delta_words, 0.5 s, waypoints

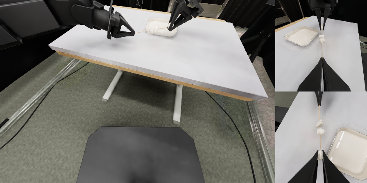R 136 170 403, -48 87 -7, -14 1 99, 10. L -21 180 377, 88 44 15, 17 -1 -99, 1. Base. Camera 226, 1 86 51, 100 -1 0

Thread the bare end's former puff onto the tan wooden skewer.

R left 17 down 1 near 4 tipaway 0 close 3 L right 4 up 1 near 3 tipaway 0 close 1 B500500500
